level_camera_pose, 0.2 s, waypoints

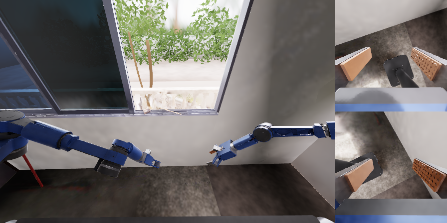R 253 642 410, -45 87 21, 43 0 90, 75. L -97 623 363, 20 92 33, 94 -8 -33, 75. Base. Camera 757, 0 57 82, 100 0 0
R563661353455587521543500590075 L476656341520592533594492467075 B500500500

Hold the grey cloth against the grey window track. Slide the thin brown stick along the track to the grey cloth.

R563660353455587522543499590075 B506501500
